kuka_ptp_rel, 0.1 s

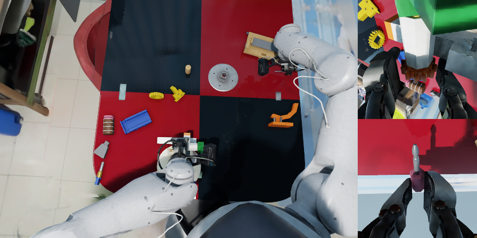R joints 20 -34 -80 -53 -13 -45 35, 281 -688 45, -29 -28 -92, 72 -70 -1, 14. L joints -24 -88 33 -113 38 -1 -47, 323 -88 153, 39 -32 -87, -65 57 -50, 42. Camera 253 -33 994, 17 -14 -97, -64 -77 0

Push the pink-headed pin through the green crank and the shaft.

R: PTP_REL {A1 3.41, A2 1.71, A3 -0.71, A4 -3.50, A5 0.90, A6 0.75, A7 1.07}
R: GRIP(0.0)
L: GRIP(0.6)
